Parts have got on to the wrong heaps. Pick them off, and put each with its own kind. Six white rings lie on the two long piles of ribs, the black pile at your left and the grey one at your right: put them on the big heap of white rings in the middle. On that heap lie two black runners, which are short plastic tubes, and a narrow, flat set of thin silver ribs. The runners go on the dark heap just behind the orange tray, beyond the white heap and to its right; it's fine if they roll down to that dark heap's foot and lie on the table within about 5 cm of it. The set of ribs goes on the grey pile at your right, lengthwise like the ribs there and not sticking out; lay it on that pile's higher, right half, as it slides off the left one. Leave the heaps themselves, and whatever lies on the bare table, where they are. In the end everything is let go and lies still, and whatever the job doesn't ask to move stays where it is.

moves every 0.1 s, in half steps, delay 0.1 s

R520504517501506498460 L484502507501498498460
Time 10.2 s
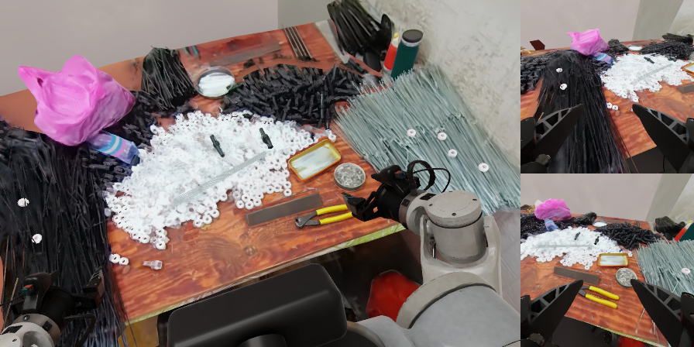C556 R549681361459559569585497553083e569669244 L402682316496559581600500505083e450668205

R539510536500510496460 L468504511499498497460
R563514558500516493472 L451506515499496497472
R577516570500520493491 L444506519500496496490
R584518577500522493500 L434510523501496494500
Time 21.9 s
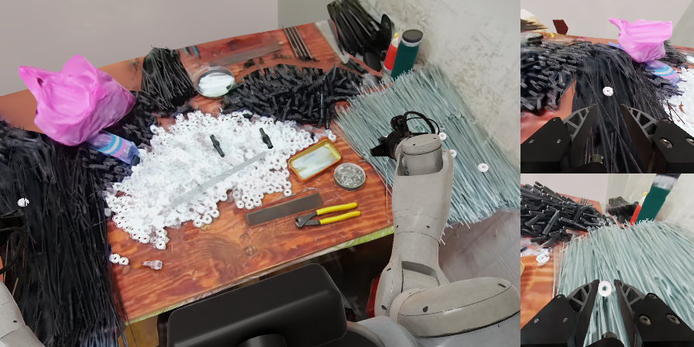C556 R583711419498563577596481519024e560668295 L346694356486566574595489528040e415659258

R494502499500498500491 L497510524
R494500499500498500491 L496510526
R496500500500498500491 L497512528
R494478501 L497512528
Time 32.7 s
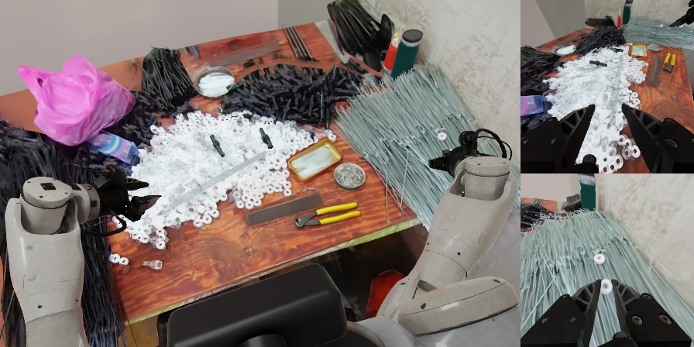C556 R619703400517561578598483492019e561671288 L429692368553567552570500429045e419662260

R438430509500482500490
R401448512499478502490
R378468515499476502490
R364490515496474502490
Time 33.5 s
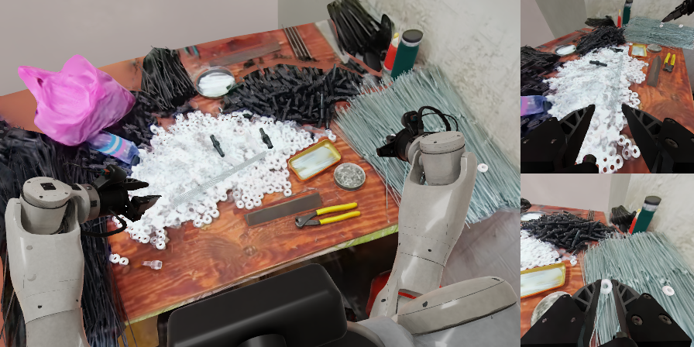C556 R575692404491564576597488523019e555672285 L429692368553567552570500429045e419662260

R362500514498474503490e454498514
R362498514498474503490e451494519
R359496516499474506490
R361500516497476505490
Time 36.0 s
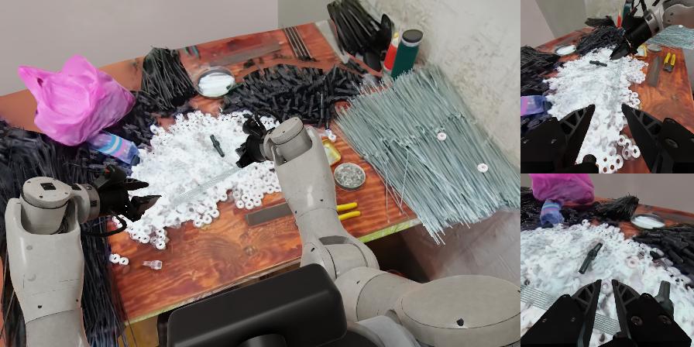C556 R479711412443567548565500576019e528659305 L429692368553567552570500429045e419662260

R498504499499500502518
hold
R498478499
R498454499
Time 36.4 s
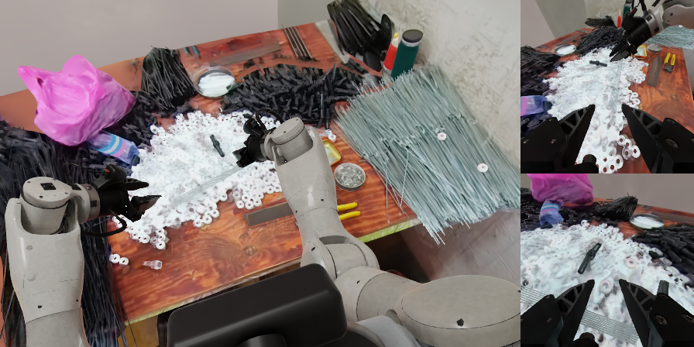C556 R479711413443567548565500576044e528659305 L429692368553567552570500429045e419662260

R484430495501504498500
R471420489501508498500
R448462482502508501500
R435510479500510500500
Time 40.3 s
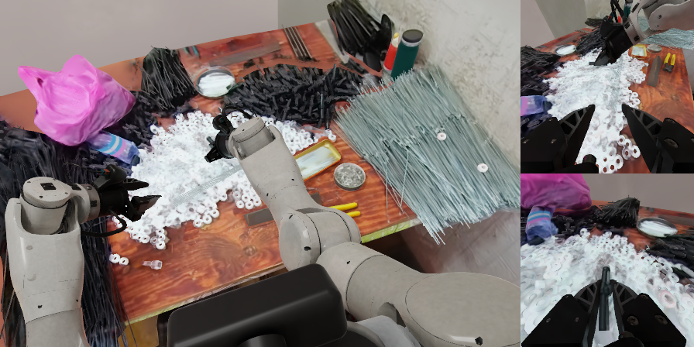C556 R460713418448566554572500570015e520647314 L429692368553567552570500429045e419662260

R502502497498500499487
R499502497498500499487
hold
hold
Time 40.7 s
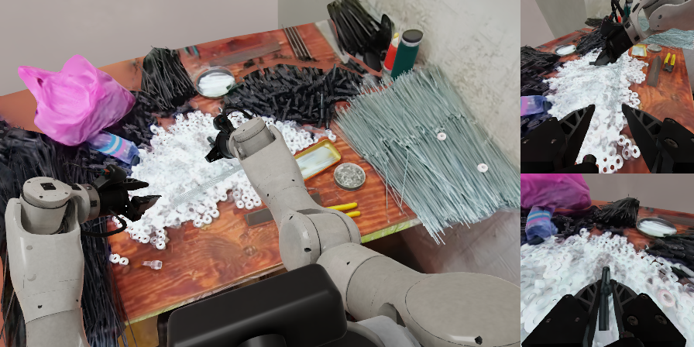C556 R461713418448566554572500570015e520648313 L429692368553567552570500429045e419662260

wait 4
R499478497
R499456497500502500490
R522430511505512503490
R546420517506520501490
R583438525508528502490
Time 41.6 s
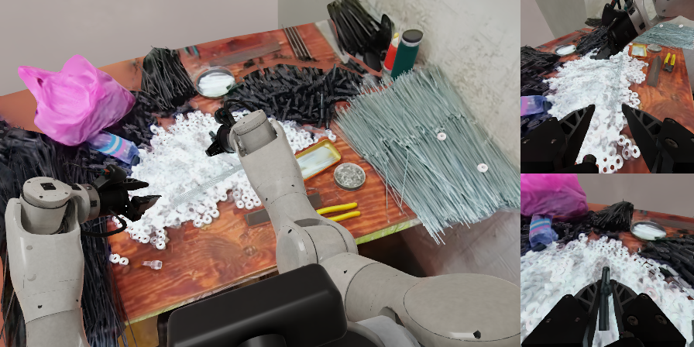C556 R465705419452567556576500565015e519651309 L429692368553567552570500429045e419662260

R606456530509530505490
R627482531507532504490e532532482
R630490533506532501490e535526489
R629498530506532501490
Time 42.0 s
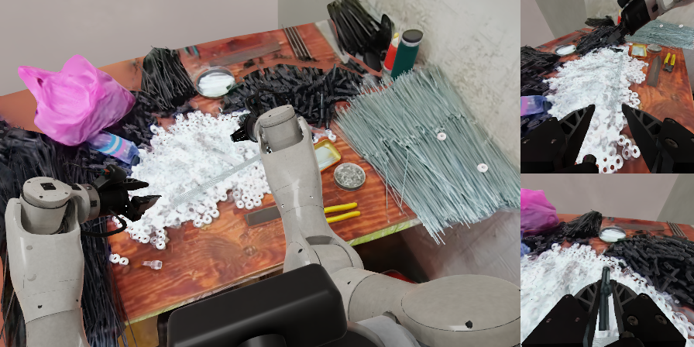C556 R487699424464564568588499547015e522657304 L429692368553567552570500429045e419662260

R624496531507532504490
R628500532506532501490
R628498532506532501490
R628498532507532504490
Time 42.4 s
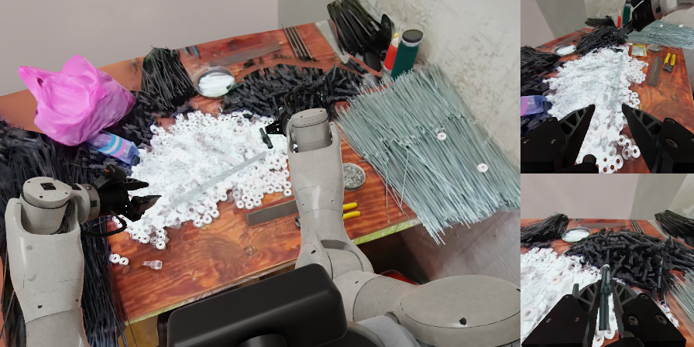C556 R514700430481561577597498526015e526660303 L429692368553567552570500429045e419662260

R627500533507532504490
R623508536507532504490
R618514537507532504490
R591530535505524503490
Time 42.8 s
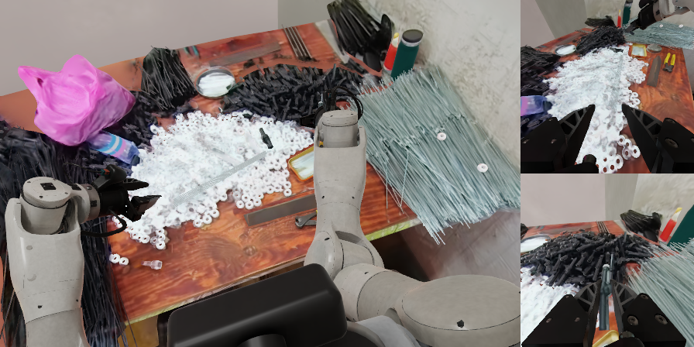C556 R537702436497558581600499505015e530659306 L429692368553567552570500429045e419662260

R566542534503518502490
R532544524501508503490
R507538519
R497518512
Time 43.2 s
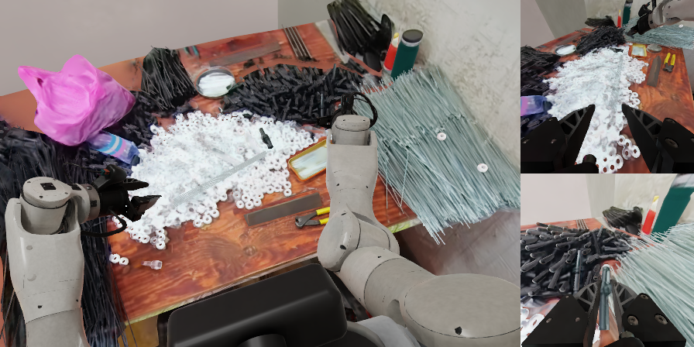C556 R552711442507556582600499492015e537655314 L429692368553567552570500429045e419662260

R497500505
R499488506
R499488506
R499490506
R499490506
R499490506
R498492503
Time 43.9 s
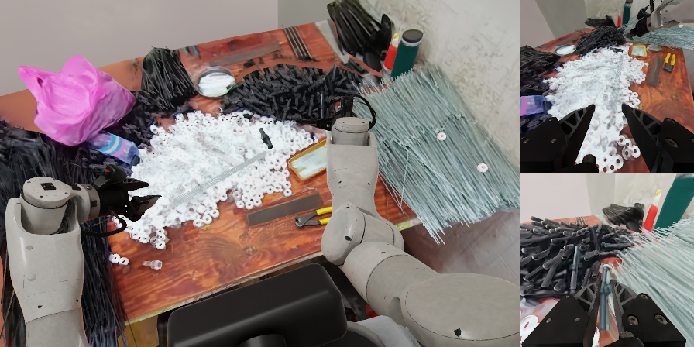C556 R553714443507557582600500492015e539653316 L429692368553567552570500429045e419662260

R498494503
hold
hold
hold
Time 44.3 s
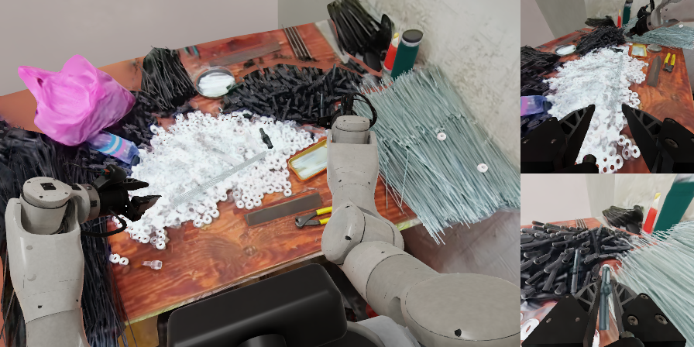C556 R553713443507556583600500492014e539653316 L429692368553567552570500429045e419662260

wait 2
R498502499500500500525
R498502499500500500525
R500502500500500500519
hold
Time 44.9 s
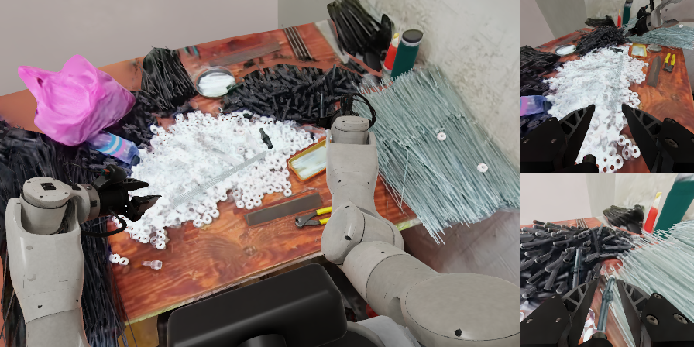C556 R552713443507556583600500492035e539653316 L429692368553567552570500429045e419662260

hold
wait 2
R503470499
R503438499
R528412484501500494500
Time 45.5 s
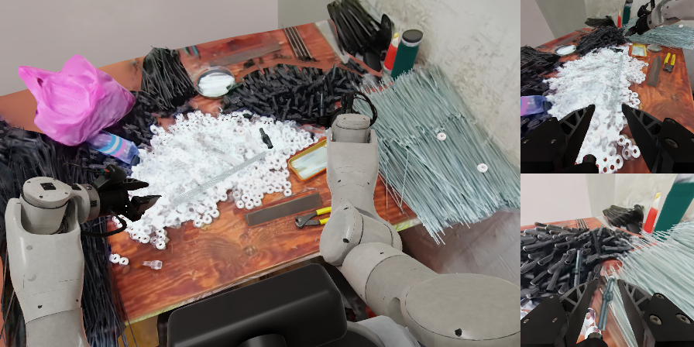C556 R552710443506557582600501492038e538654315 L429692368553567552570500429045e419662260

R551406466498500492500
R582428447499500490500
R598448436499498490500
R615480423497500489500
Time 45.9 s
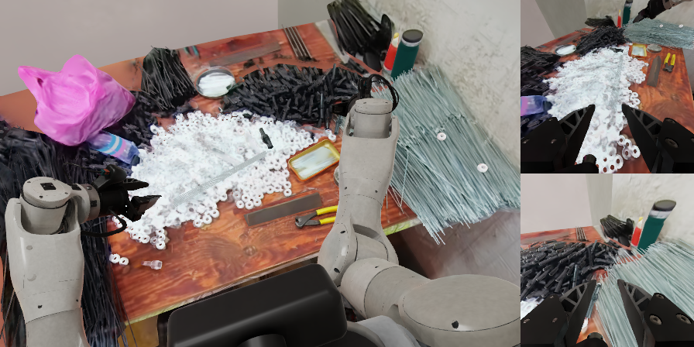C556 R563694435507558581600497494038e538660308 L429692368553567552570500429046e419662260

R614486425497500489500
R612498421496498491500
R616496421497498489500
R616502418495500490500
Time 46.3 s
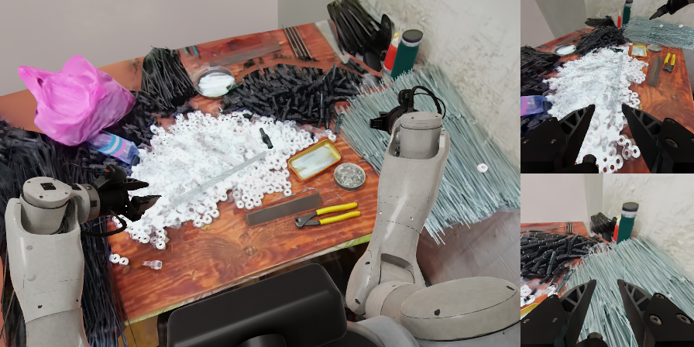C556 R582691422508559581600492496038e549667299 L429692368553567552570500429046e419662260

R614502422496500491500
R607508425496500491500e549510455
R603512427496500491500e542506458
R574524449497500493500
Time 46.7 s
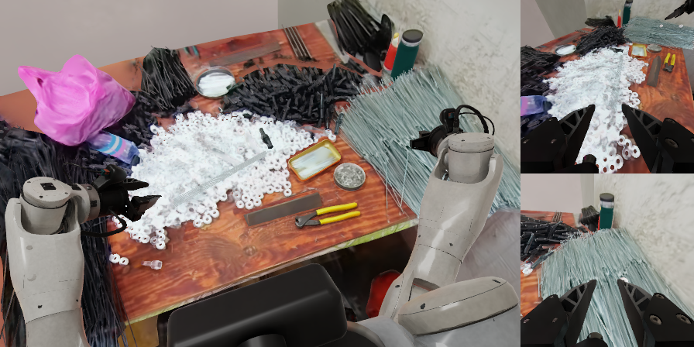C556 R606692405511560579599485498038e562670288 L429692368553567552570500429046e419662260

R550536465
R519528484
R510510492
hold
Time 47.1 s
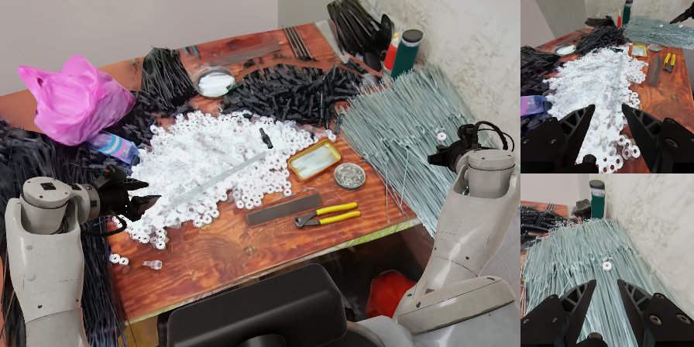C556 R615697399512561578598483498038e565671284 L429692368553567552570500429046e419662260

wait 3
R503502518
R503506537
R501510552
R502512558
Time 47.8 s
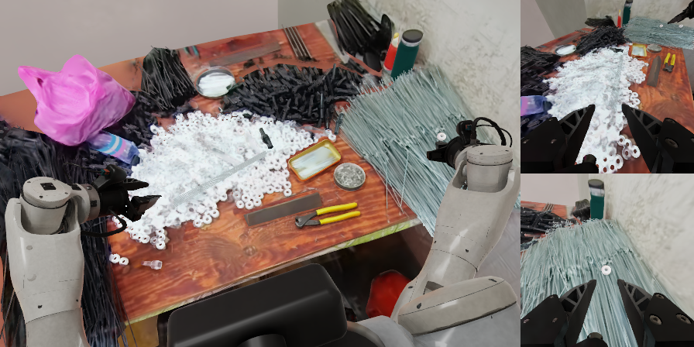C556 R615698402512561578598483498038e566670287 L429692368553567552570500429046e419662260

R503520553
R502524546
R502528527
R504524512
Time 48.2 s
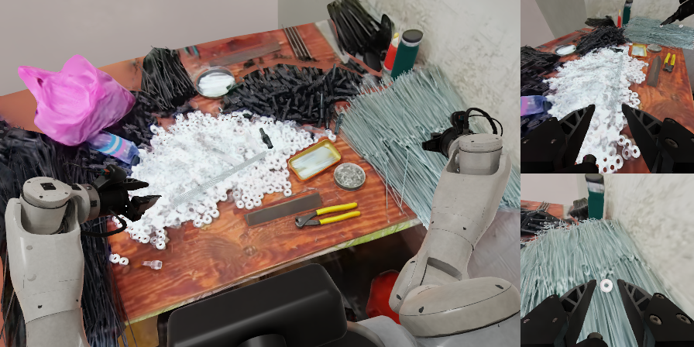C556 R616702413512561578598483498038e567666296 L429692368553567552570500429046e419662260

R502516504
R502504501
hold
hold
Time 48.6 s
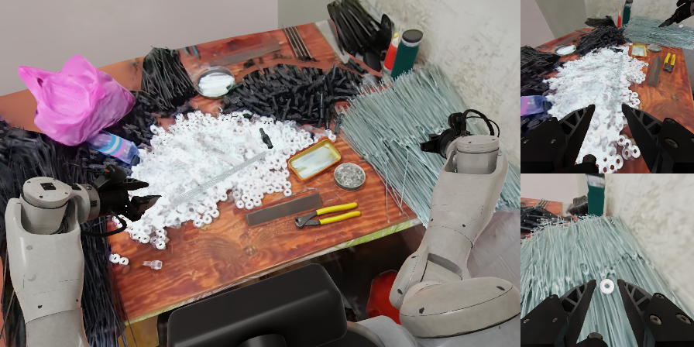C556 R616705414512561578598483498038e567665297 L429692368553567552570500429046e419662260

R502500501501500498471
R502500501501500498471
R500502500500500500484
R500502500500500500491
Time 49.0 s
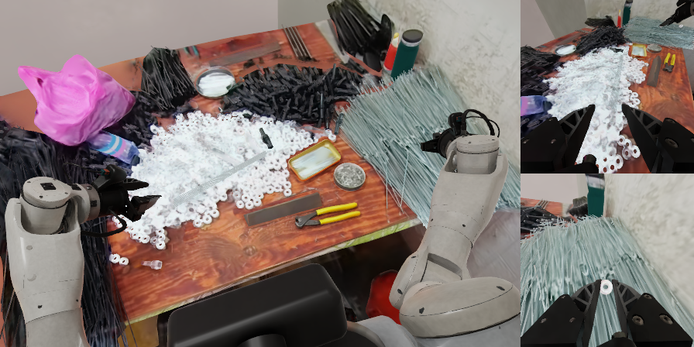C556 R617705414513561578598482498020e567665297 L429692368553567552570500429046e419662260

R500500500500500500491
R500500500500500500491
R498478499
R498456499
R472440504500494500490
R447436505498488499490
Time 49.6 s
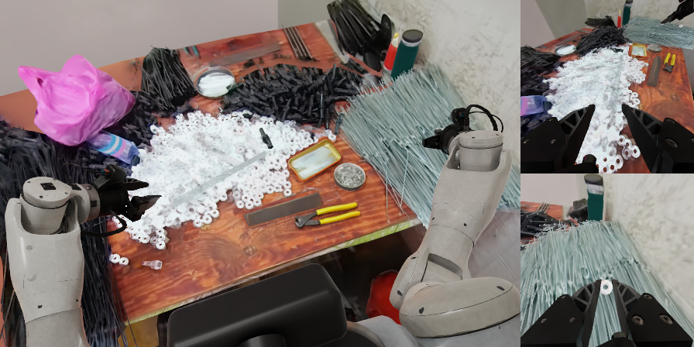C556 R615699414512561578599483498020e567665297 L429692368553567552570500429046e419662260

R411450507497482501490
R385470507499482502490
R369490507498480503490
R369498507496480502490
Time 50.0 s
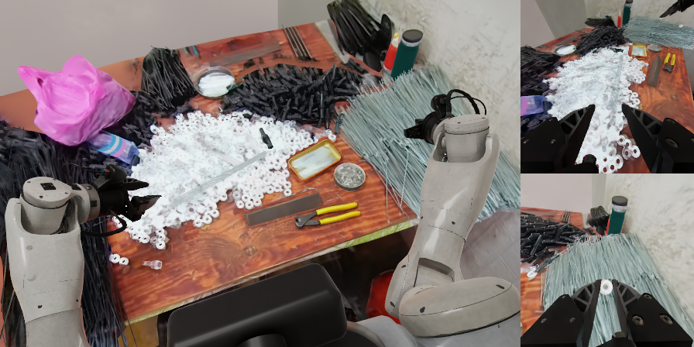C556 R597691415502563578598485510020e564667296 L429692368553567552570500429046e419662260

R372502506496482502490
R369504507498480503490
R368504508498480503490
R370502509498482503490e446500507
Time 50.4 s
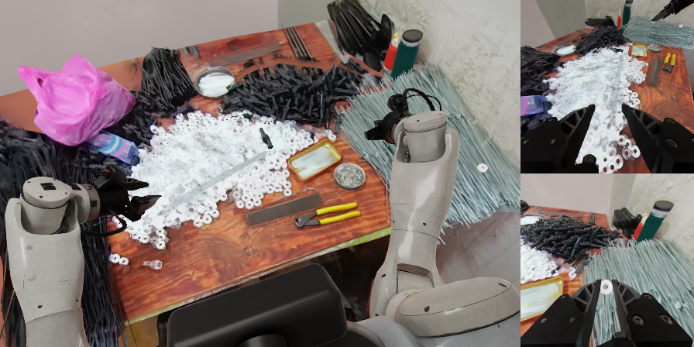C556 R574692416492564576597487522020e558668295 L429692368553567552570500429046e419662260

R368500508498482503490e443498509
R367498510499480506490
R368500508497480505490
R369504507498482503490
